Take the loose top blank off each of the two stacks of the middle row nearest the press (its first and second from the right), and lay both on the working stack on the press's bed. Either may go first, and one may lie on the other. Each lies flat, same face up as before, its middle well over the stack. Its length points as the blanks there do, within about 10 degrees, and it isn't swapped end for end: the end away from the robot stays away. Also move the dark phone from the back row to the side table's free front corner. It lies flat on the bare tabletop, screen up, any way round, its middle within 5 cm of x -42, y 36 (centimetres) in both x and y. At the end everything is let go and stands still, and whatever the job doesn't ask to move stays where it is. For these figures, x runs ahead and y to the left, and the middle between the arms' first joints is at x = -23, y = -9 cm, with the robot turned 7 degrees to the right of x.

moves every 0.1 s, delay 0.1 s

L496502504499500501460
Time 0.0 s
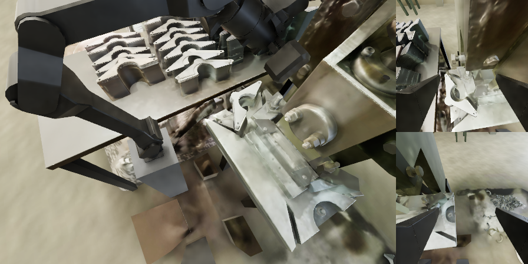C564 R589565225570566529539500408087 L546563331571564530538502407087

L493504507499500503460
L484508517497499507471
L477510523496499509493
L466514534494499512508
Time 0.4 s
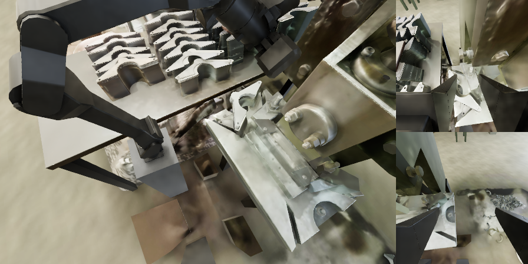C564 R589565225570566529539500408086 L542565336567569529539501408039

L461517540492500515500
L456518545491499516500
L455519544491499516500
L455520545492499516500
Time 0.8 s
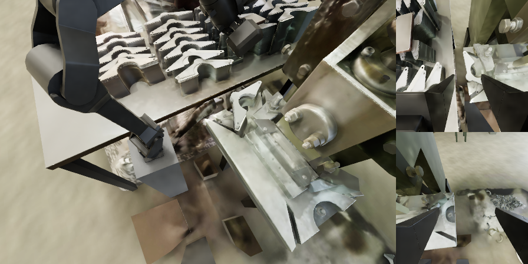C564 R589565225570566529539500408086 L525571353551584521540499408041

L455521545492500516500
L457523543492500515500
L458525542492500514500
L460527540493500513500
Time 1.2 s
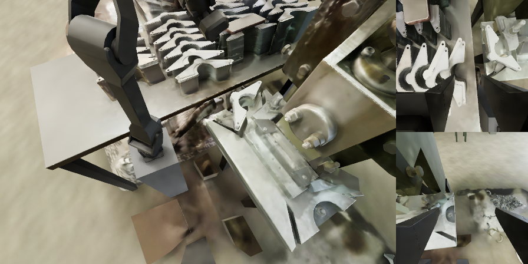C564 R589565225569566529539500408086 L507580370532594511541496409041

L460528540494500512500
L467526534495500510500
L472522528496499508500
L482514518497500505500
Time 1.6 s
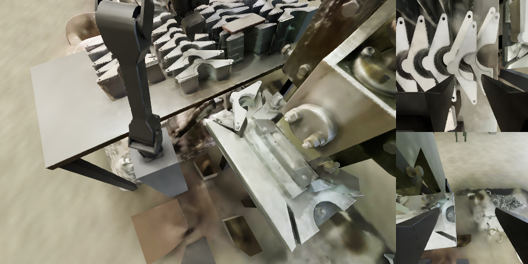C564 R589565225569566529539500408086 L493591385517598502542495409041

L489509511498500503500
L495504505
L498501502
hold
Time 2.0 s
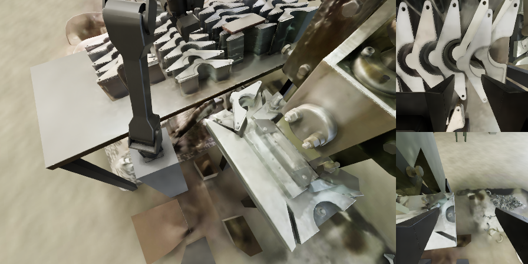C564 R589565225569566529539500408086 L488594389513599500542494409041

hold
hold
L502505500500501501500
L504511500499502503500
L507524501498504506500
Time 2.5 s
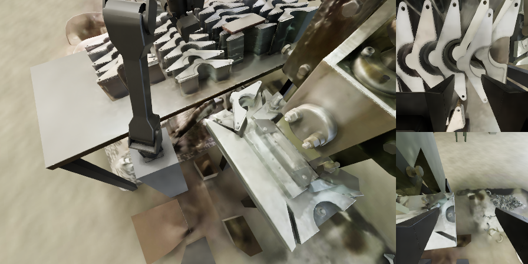C564 R589565225569566529539500408086 L489595389513599499541494409041

L509533502497506508500
L508533501498506508500
L506528500499504506500
L503518500499502503500
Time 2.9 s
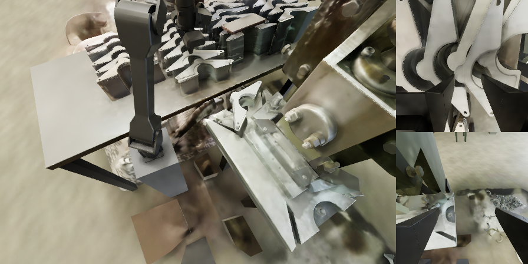C564 R589565225569566529539500408086 L492607389503600496535495407041

L500512500
L500505500
hold
L500501500500500500460
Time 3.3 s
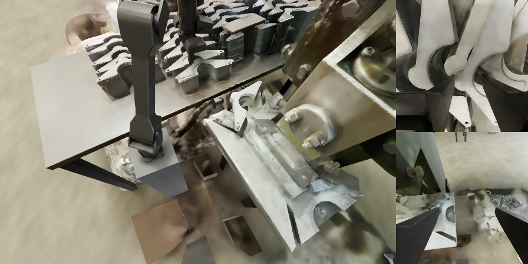C564 R589565225569566529539500408086 L492611389501600495534495406041

L499500500500500500460
L499500500500500500472
L500500500500500500474
L500501499500500500474
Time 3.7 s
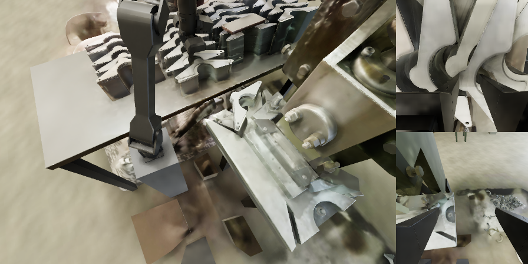C564 R589565225569566529539500408086 L492611389501600496534496406027

L500500500500500500474
hold
hold
hold
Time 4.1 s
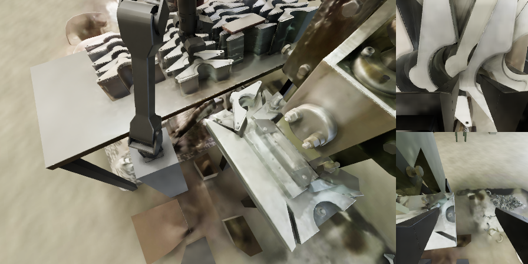C564 R589565225569566529539500408086 L492611389501600496534495406027

hold
L500496500
L500491500
L501482498501499500490
L503475496502498501490
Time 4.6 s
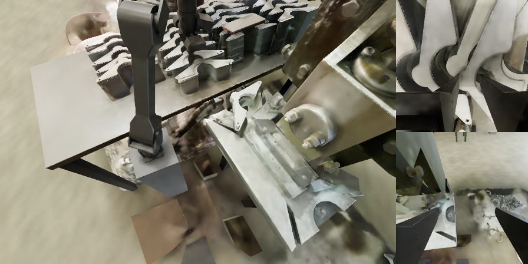C564 R589565225569566529539500408086 L492609389501600496534496406027

L509479485502495501490
L513486476502491501490
L516492472501490500490
L515494473501490500490
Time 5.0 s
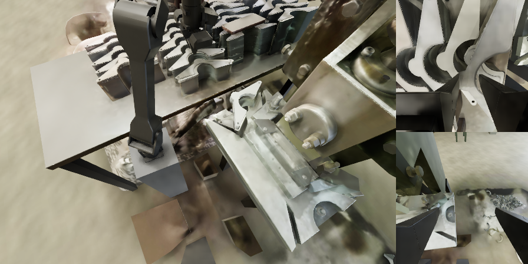C564 R589565225569566529539500408086 L496602382500600497542498409027

L511496481501493500490
L506498488500495501490
L502498495
L501499498
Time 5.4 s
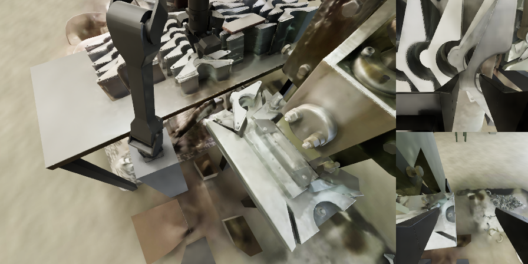C564 R589565225569566529539500408086 L500600375499600498550498413027

hold
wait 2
L504499498501499499490
L507499495501498499490
L516500488500494499490
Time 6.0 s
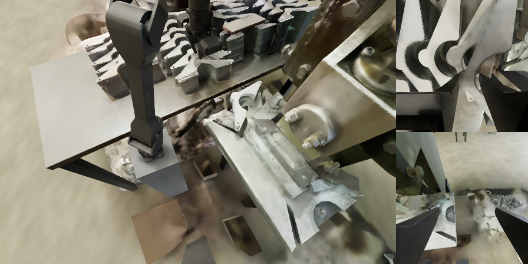C564 R589565225569566529539500408086 L501600375499600498551499414027

L522501482499491499490
L533502473499486499490
L540502468499484499490
L546502464499482498490
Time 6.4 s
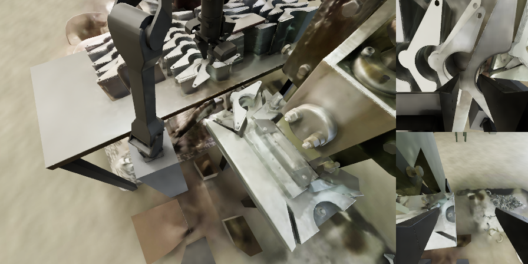C564 R589565225569566529539500408086 L512601366500600498563498422027

L547502463499481498490
L543506467499483498490
L538509470499485498490
L527522478500491499490
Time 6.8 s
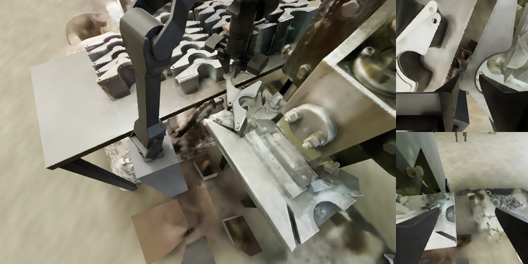C564 R589565225569566529539500408086 L530602352502600498580497440027

L520532484500495500490
L512534490
L508529495
L504519498
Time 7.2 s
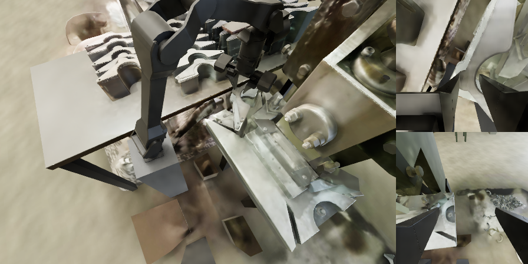C564 R589565225569566529539500408086 L537614346503600498583496445027

L501512499
L500505500
hold
L500500500500500499516
